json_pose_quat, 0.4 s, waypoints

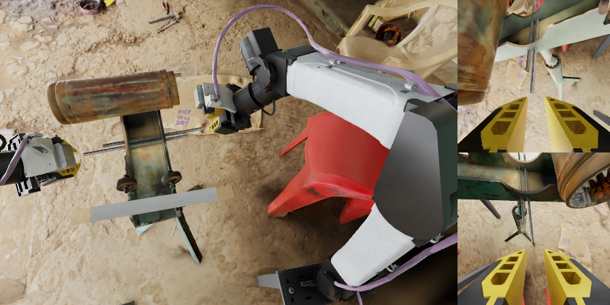R 378 -105 830, 12 66 -74, 98 2 19, 25. L 318 198 827, 42 -60 -68, -90 -17 -41, 25. Camera 55 -50 1278, 46 -15 -88, -17 -98 8
{"right": {"position": [0.378, -0.105, 0.830], "rotation": [0.189, -0.628, -0.690, -0.307], "gripper": 0.025}, "left": {"position": [0.318, 0.198, 0.827], "rotation": [0.072, 0.658, -0.639, 0.392], "gripper": 0.025}}

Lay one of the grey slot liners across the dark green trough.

{"right": {"position": [0.374, -0.101, 0.826], "rotation": [0.207, -0.628, -0.687, -0.302], "gripper": 0.024}, "left": {"position": [0.317, 0.195, 0.829], "rotation": [0.082, 0.655, -0.638, 0.398], "gripper": 0.024}}
